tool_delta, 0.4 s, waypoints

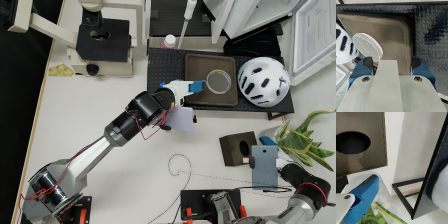R 474 769 65, 3 89 46, -15 -45 88, 56. L 164 644 266, 55 71 43, -83 52 21, 63. Camera 854, 12 96 25, 99 -13 0

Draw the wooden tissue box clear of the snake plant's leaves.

R536491514505504509499 L545528456496513467488
